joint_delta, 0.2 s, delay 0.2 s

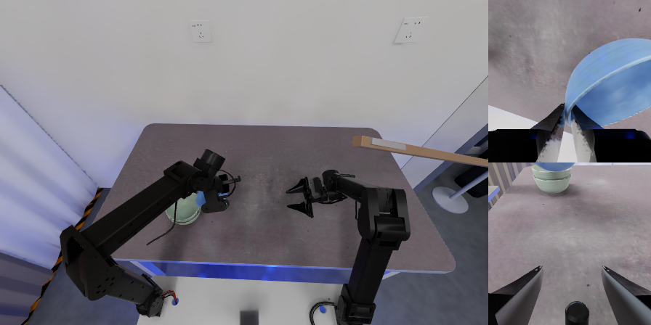R joints -1 116 73 -44 -67 -88, 368 -151 79, 3 92 -40, 100 -4 -1, 62. L joints -32 87 79 -49 -2 142, 341 102 189, 45 -26 -85, -5 95 -32, 6. Camera -63 8 800, 65 3 -76, 5 -100 0

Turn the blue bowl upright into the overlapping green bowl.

R500500497504518500499 L504486473395302614494
